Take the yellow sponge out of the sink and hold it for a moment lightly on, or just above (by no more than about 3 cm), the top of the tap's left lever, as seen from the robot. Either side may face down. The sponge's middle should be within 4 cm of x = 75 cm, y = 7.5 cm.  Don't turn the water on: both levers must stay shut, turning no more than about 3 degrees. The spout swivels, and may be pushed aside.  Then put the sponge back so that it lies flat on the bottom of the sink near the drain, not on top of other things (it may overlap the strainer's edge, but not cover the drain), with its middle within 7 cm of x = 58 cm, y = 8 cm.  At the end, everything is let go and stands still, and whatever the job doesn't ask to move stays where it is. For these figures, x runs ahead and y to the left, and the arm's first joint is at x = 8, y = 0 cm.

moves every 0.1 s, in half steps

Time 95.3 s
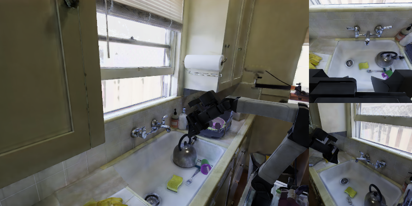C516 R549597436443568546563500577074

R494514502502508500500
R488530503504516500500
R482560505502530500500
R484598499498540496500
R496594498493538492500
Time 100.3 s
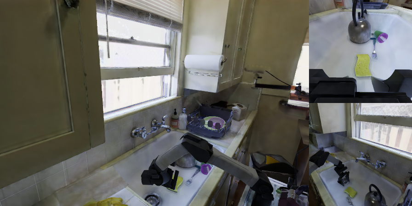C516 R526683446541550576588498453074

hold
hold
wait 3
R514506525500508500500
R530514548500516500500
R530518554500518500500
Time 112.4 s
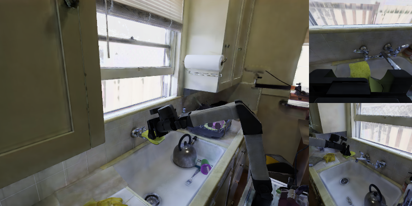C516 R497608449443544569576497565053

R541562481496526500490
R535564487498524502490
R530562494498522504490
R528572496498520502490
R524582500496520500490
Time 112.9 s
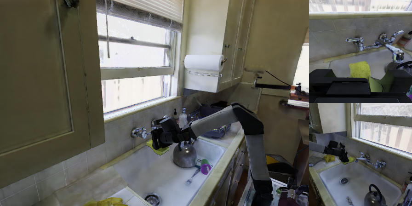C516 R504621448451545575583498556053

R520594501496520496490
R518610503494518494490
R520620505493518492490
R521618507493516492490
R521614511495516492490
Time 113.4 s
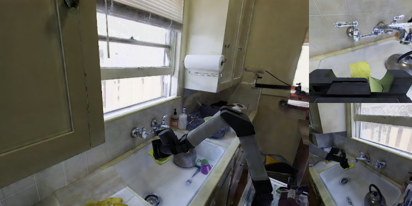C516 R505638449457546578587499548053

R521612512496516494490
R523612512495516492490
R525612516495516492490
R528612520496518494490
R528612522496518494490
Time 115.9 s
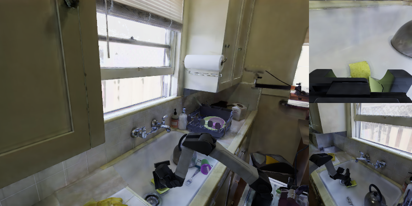C516 R510694456471552580593498536053

R505514510
R505516510
R505512508
R504506506
R500500504
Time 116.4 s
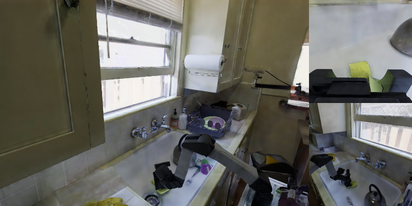C516 R511696457473551581594497533053

hold
hold
hold
hold
hold
R500500500498498498522
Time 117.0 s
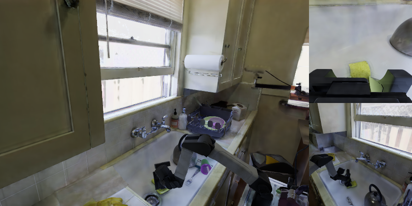C516 R511696457473551582594498533055

R500500500498500500522
R498500500500500500515
hold
hold
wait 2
R496490498
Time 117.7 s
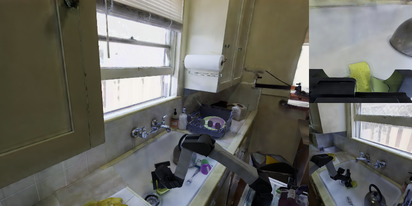C516 R511696457473551582594498533074

R492478501
R490450497
R482420497
R486388475503498508500
R496366452505500512500
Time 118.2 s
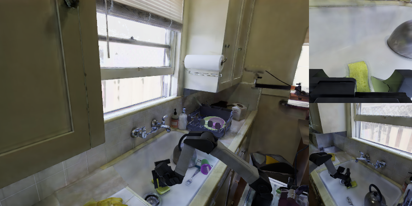C516 R513690455476554581594494532074

R509376425505500510500
R513398407505498508500
R513434433502500506500
R510458467502502506500
R505472490502504506500
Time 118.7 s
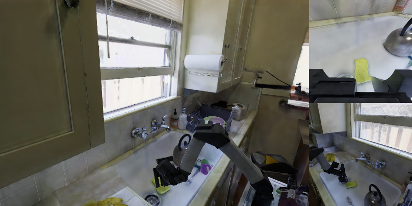C516 R514678443473553581594496534074

R506474496
R504474496
R504474498
R500476500
R498482500
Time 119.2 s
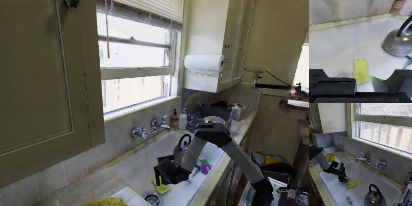C516 R515675443474551582595497532074

R500492498
hold
R502504496
hold
hold
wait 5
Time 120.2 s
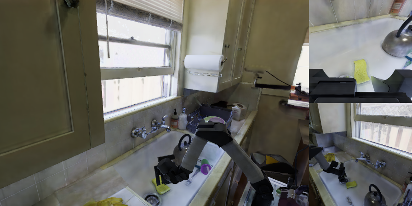C516 R515674443474551582595497532074

hold
hold
hold
hold
hold
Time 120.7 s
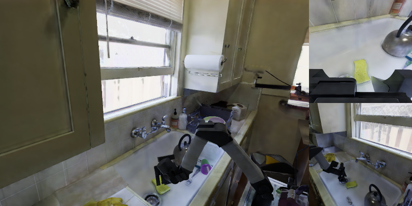C516 R515674443473551582595497532074

hold
hold
hold
hold
hold
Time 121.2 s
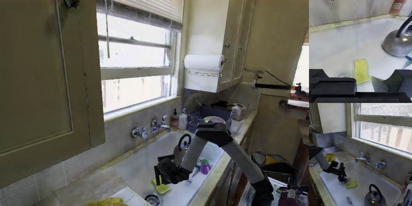C516 R515674443473551582595497532074

done
